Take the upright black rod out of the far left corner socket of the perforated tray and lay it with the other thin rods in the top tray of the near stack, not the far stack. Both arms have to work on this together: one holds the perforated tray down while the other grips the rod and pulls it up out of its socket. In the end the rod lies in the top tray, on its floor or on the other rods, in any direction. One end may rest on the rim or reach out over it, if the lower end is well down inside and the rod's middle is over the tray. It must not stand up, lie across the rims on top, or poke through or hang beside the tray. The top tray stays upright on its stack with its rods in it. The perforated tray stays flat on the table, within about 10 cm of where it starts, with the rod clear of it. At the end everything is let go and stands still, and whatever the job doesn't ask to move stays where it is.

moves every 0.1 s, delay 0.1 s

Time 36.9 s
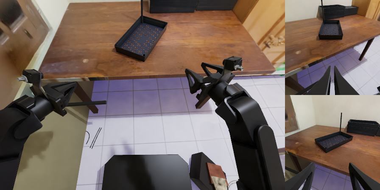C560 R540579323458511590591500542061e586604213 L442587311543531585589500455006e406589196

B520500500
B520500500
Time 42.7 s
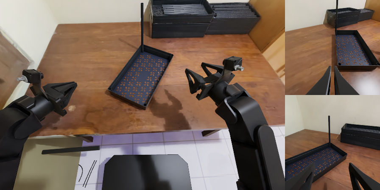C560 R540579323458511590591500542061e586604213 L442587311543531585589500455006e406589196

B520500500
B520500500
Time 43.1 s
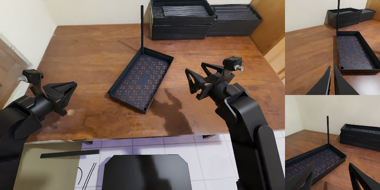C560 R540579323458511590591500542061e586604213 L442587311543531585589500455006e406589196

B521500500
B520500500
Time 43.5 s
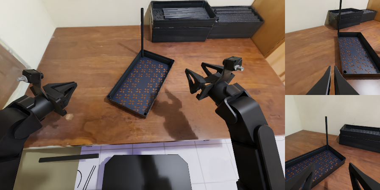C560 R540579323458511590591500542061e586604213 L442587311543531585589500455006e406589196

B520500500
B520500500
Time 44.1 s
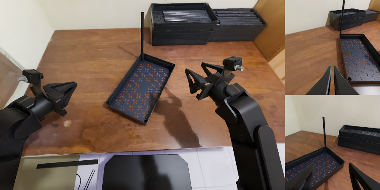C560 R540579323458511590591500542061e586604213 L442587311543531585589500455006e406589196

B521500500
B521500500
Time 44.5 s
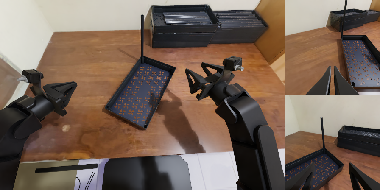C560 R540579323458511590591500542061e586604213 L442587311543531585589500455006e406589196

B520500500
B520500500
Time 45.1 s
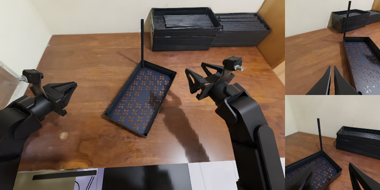C560 R540579323458511590591500542061e586604213 L442587311543531585589500455006e406589196

B520500500
B520500500
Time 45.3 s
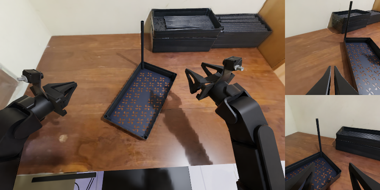C560 R540579323458511590591500542061e586604213 L442587311543531585589500455006e406589196

B520500500
B520500500
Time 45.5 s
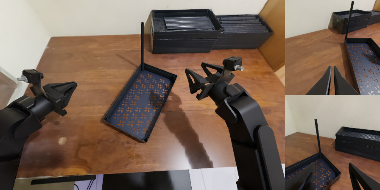C560 R540579323458511590591500542061e586604213 L442587311543531585589500455006e406589196

B521500500
B521500500
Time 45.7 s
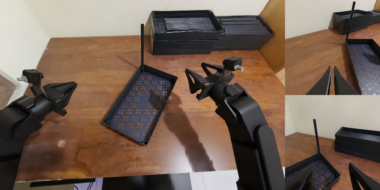C560 R540579323458511590591500542061e586604213 L442587311543531585589500455006e406589196

B521500500
B521500500
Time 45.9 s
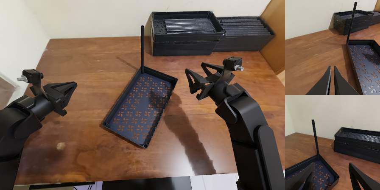C560 R540579323458511590591500542061e586604213 L442587311543531585589500455006e406589196

B520500500
B520500500
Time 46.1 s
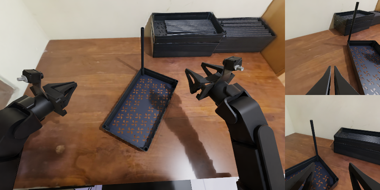C560 R540579323458511590591500542061e586604213 L442587311543531585589500455006e406589196

B520500500
B520500500
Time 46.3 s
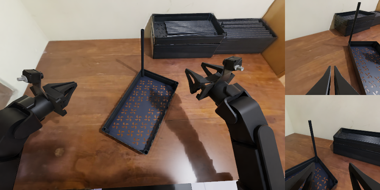C560 R540579323458511590591500542061e586604213 L442587311543531585589500455006e406589196

B520500500
B520500500
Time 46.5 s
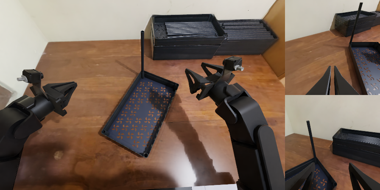C560 R540579323458511590591500542061e586604213 L442587311543531585589500455006e406589196

B520500500
B520500500
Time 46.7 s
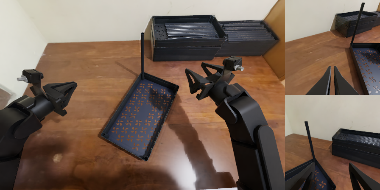C560 R540579323458511590591500542061e586604213 L442587311543531585589500455006e406589196

B520500500
B520500500
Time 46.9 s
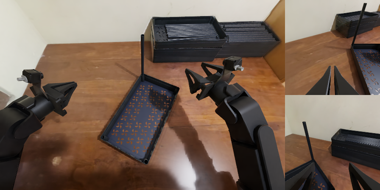C560 R540579323458511590591500542061e586604213 L442587311543531585589500455006e406589196

B520500500
B521500500
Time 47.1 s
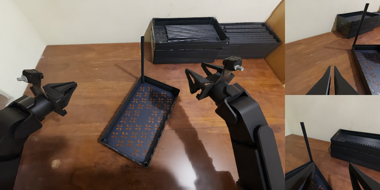C560 R540579323458511590591500542061e586604213 L442587311543531585589500455006e406589196

B521500500
B521500500
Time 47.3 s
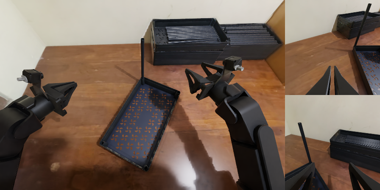C560 R540579323458511590591500542061e586604213 L442587311543531585589500455006e406589196

B520500500
B520500500
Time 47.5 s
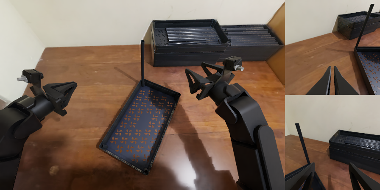C560 R540579323458511590591500542061e586604213 L442587311543531585589500455006e406589196

B520500500
B520500500
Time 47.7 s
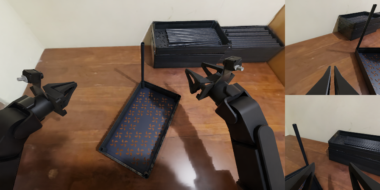C560 R540579323458511590591500542061e586604213 L442587311543531585589500455006e406589196

B520500500
B520500500
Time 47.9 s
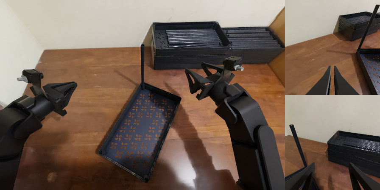C560 R540579323458511590591500542061e586604213 L442587311543531585589500455006e406589196

B520500500
B520500500
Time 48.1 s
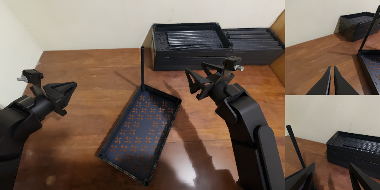C560 R540579323458511590591500542061e586604213 L442587311543531585589500455006e406589196

B516500500
B511500500
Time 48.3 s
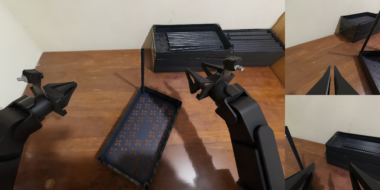C560 R540579323458511590591500542061e586604213 L442587311543531585589500455006e406589196

B506500500
hold
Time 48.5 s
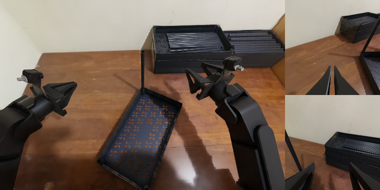C560 R540579323458511590591500542061e586604213 L442587311543531585589500455006e406589196

hold
hold
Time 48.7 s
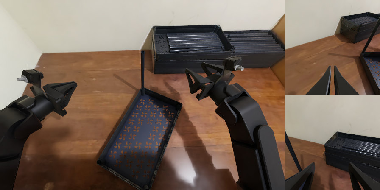C560 R540579323458511590591500542061e586604213 L442587311543531585589500455006e406589196

R494503496500498500500 L508505498499503501500
R488506492500496501500 L516510496498505502500
R480511486500493501500 L526516494497508503500
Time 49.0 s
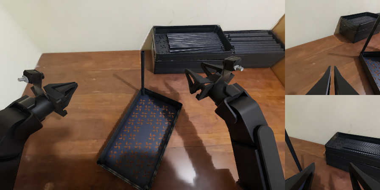C560 R539579323457510589590500544061e586604213 L444587311544531584588500453006e406589196

R477515481499492500500 L532520493496510503500
R478515482499493500500 L531518494497510502500
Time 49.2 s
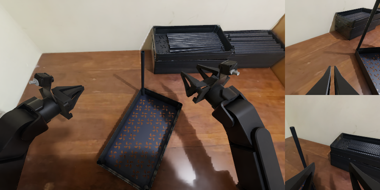C560 R535580320452509587587500548061e586604211 L449591309549534580585501448006e406590197

R478514482499493500500 L530517495498509502500
R476516482499492500500 L530521495496509503500
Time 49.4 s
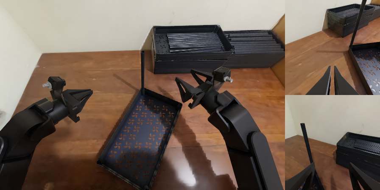C560 R531582316447508585585500553061e586603209 L455594307554537576581502442006e406590199

R475518481499491500500 L534522494496510502500
R485516488497494500500 L521514499498506501500
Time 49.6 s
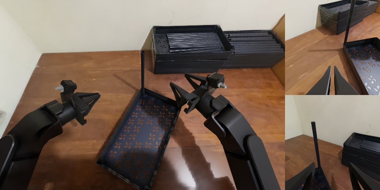C560 R526583313442507581581499558061e586603207 L462597305558540571577502436006e406591200

R484516495497496499500 L520514498497506501500
R477515500499495499500 L526518496497508502500
